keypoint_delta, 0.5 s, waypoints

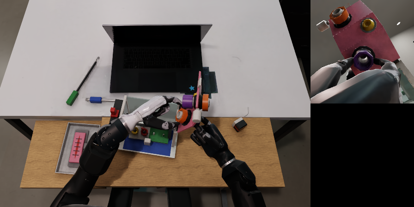R 119 708 311, -70 -67 25, -11 44 89, 34, tips 10 90 163, 11 146 178, -5 101 117, -19 108 113, -38 117 110. L 71 683 320, 92 28 -28, 38 -43 82, 40, tips 10 99 159, 11 161 162, 26 112 111, 34 109 111, 57 108 108. Camera 880, 0 88 47, 100 0 0

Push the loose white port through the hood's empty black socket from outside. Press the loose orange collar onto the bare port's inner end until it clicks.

R501503499498513528506483468t500500500 L504501499485519469515485535t500500500i500500500
